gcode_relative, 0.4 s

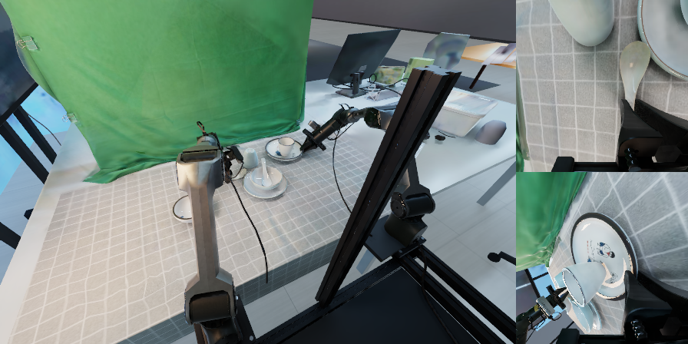R 506 -283 24, 31 57 -76, -40 -65 -65, 9. L 466 116 15, 15 -26 -95, -99 -1 -16, 14. Camera -189 281 602, 70 -32 -64, -42 -91 0

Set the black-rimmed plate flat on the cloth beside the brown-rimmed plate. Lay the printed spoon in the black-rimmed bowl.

T1 G91 G1 X-1.7 Y-0.4 Z42.1 A-0.2 B0.2 C-0.3 S0.0
T2 G91 G1 X-1.4 Y1.8 Z11.5 A0.4 B-0.3 C-0.2 S0.0
